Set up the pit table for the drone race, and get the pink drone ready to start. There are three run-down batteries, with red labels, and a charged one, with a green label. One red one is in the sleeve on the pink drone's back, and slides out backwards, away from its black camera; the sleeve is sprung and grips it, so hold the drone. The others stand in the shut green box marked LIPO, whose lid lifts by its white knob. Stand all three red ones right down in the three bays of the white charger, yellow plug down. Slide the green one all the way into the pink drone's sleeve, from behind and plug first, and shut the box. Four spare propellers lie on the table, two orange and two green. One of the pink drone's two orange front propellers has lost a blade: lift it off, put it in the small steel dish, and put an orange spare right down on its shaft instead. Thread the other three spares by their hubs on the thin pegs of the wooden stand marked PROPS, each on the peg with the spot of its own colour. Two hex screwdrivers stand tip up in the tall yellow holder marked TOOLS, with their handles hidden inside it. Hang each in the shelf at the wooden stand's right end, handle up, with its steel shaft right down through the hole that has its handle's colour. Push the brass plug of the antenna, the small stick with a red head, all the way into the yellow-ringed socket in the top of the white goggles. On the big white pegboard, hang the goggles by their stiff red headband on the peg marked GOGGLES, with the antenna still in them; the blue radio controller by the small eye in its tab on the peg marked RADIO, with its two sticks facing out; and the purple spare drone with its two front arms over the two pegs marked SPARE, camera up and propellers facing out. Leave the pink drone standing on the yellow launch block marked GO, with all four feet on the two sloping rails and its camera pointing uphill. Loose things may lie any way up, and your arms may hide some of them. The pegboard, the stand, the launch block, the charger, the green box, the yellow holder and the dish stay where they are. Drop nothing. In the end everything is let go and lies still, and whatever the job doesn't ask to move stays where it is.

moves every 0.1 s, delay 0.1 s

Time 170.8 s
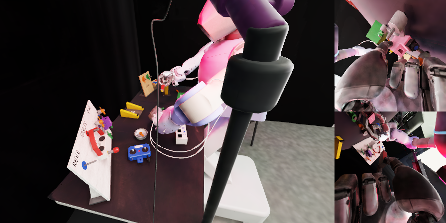C534 R494602483482537409598514487017e586563563 L494637448536563569412499547027e524561351

R502499500 L500502500
R503498500 L500503500
R502498501 L501503501
R501499501 L501502501
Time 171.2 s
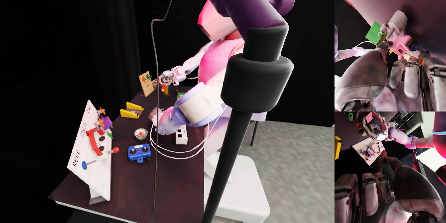C534 R495601483483537409598514487017e587562563 L495639448536563569412499547027e524562351

Le503505498
Le503504498
hold
hold
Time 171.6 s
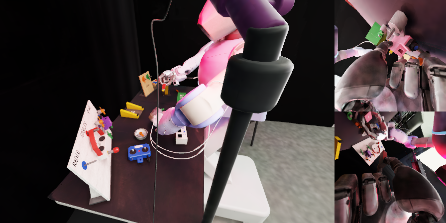C534 R495601483482537409598514487017e587562563 L495639448536563569412498547027e525563351

hold
hold
hold
L500500500500501500514
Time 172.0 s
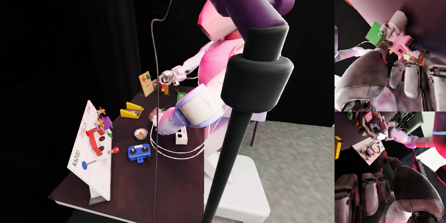C534 R495601483482537409598514487017e587562563 L495639448536563569412498547028e525563351

L500500500500501500507
L500500500500500500514
L500500500500500500512
L500500500500500500507
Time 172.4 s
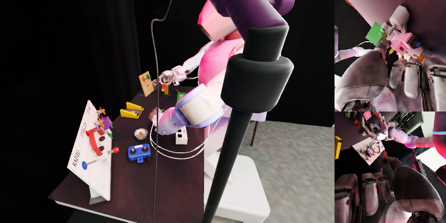C534 R495601483482537409598514487017e587562563 L495639449536563569412498548041e525563351

hold
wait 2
R502502496502497502500 L498495497
R503503491505494503500 L497490493
R504503488506493504500 L496488492
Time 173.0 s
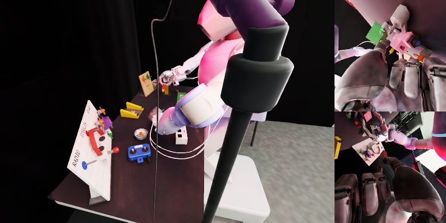C534 R496602481485540410598517491017e586563563 L494637447536563569412498548042e525561350

R504503489505494504500 L496489493
R504504489505494504500 L496491492498501502505
R504504489506494504500 L496493489497502504505
R504503489506493504500 L495494488497502504500
